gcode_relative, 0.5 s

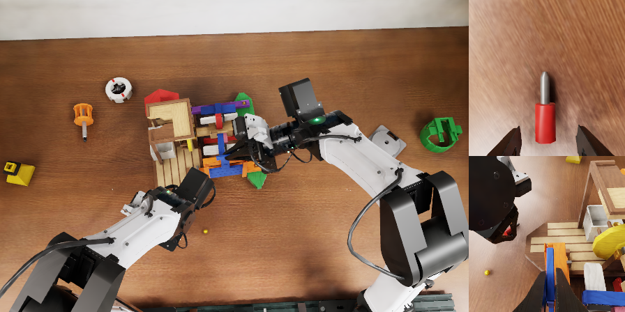R 323 24 162, -10 87 -48, 99 11 -1, 6. L 210 174 20, 13 24 -96, 88 -47 1, 39. Camera 19 32 914, 37 -2 -93, -4 -100 0

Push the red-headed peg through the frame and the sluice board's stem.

T1 G91 G1 X0.0 Y0.0 Z0.0 A0.0 B0.0 C0.0 S3.4
T2 G91 G1 X0.2 Y0.1 Z0.0 A-0.4 B-0.2 C0.0 S0.0
